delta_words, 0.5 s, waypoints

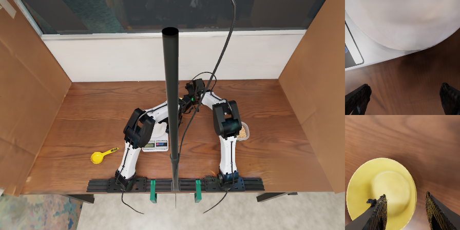R 82 885 701, -38 80 46, 91 25 33, 44. L -10 894 498, -12 99 1, 28 2 96, 83. Camera 959, -1 83 56, 100 1 0

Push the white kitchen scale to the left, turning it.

R right 0 open 1 L right 10 down 39 tipaway 1 tipleft 1 open 7
